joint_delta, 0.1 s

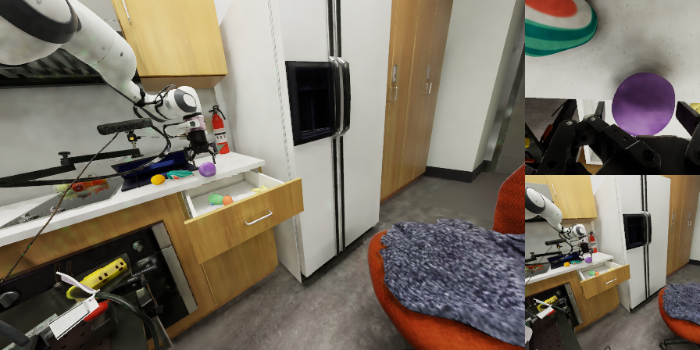R joints 41 38 -8 -81 -1 110 139, 565 380 190, -7 -15 -99, 97 -23 -4, 87. Camera 252 -374 355, 62 72 -31, 71 -69 -16

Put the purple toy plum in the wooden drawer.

R507495493470483534502501
